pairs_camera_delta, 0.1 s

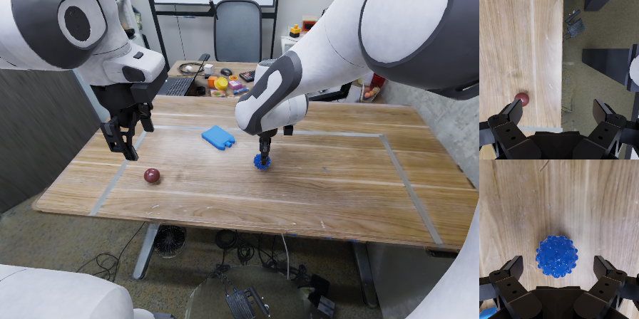R 86 -18 804, 1 69 72, -9 72 -69, 85. L -213 -37 488, 1 69 73, -9 72 -68, 85. Camera 641, -2 -69 -73

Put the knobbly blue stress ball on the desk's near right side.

R: position x=+0 y=+17 z=+23 rotation rx=+0.1 ry=+0.0 rz=+0.1
